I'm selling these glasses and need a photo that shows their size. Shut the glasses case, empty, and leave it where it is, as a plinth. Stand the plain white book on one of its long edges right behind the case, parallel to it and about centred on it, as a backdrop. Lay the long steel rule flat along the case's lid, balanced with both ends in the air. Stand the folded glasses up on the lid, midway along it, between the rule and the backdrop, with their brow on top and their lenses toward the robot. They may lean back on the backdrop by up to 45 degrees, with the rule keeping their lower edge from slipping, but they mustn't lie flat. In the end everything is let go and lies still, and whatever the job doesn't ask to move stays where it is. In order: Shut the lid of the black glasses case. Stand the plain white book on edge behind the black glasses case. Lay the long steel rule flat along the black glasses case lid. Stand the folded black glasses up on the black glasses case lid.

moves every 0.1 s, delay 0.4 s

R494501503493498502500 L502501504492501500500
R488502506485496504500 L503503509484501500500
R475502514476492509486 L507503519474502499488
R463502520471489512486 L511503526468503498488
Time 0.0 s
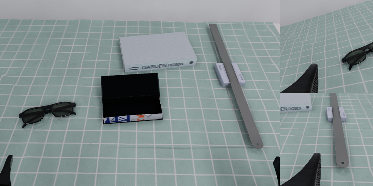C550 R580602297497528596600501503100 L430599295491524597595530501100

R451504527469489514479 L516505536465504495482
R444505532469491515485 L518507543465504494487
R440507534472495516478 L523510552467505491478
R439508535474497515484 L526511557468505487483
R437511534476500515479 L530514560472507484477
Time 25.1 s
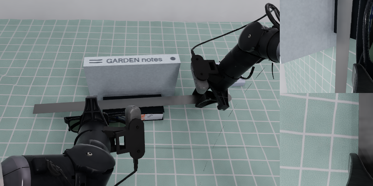C550 R542628349463593502491495599029 L479610321491564576505577436018

R498504496
R498504496
R498504496
R498504496
R498504497
R498503497
R499503497
R499502498
R500502498
R500502498
R500502498
R500502498
R500502498
R500501498
hold
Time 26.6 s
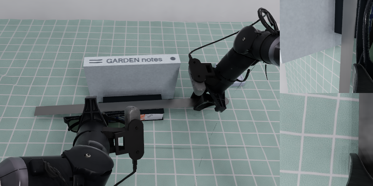C550 R542631349463593499492498600029 L479610321492564577505577437018

hold
R500501499500499500522
R500501499500499500522
R500500500500499500514
R500495504
R501494504
R501495504
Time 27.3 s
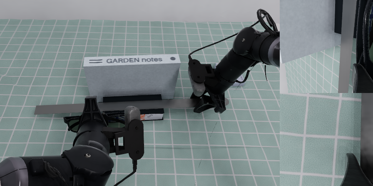C550 R542632348463593497492500600042 L479610321492564577505577437018

R501495504
R506484503506500501500 L505502508
R511475502511500501500 L511503515
R526469496510509504517 L520505526
R538468492507519506517 L525505533
R549473486500529509530 L528506537
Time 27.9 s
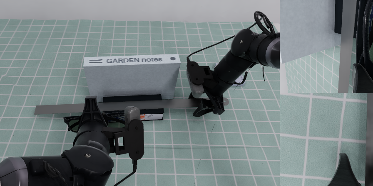C550 R541632348463593497491500600050 L479610321492564577504577437018

R553477482496534511523 L528506538501500501500
R546482483495531510522 L527507538
R537486486496526508513 L527507539
R521491491497516505506 L521509536
R509496494498508503500 L516511532
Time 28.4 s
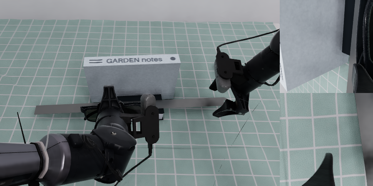C550 R554621344457590511512494599082 L488612331492564577505577436018

R501499496499503502500 L509513527
R500499496 L505514525
R500499497 L503511520
R501499497 L502508515
R500500498 L501505510
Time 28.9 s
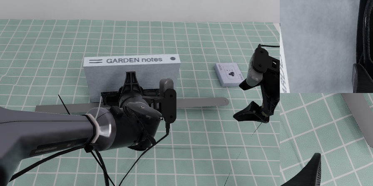C550 R566616341454587520538499592099 L497616345492563577505577437018

L501504508
L500503507
L500502506
L500501505
L500502504
